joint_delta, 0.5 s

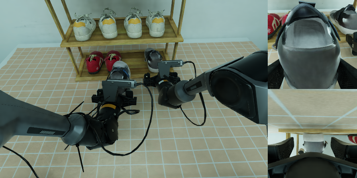R joints 28 128 -64 39 -42 -20, 515 -128 36, 92 2 -39, -3 100 -1, 83. L joints -52 113 -49 -59 -53 26, 389 37 84, 94 -9 -32, -10 -100 -1, 66. Camera 6 -25 496, 68 1 -73, -1 -100 -2

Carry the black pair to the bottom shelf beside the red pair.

R502493510495500510501 L500501500498499501459
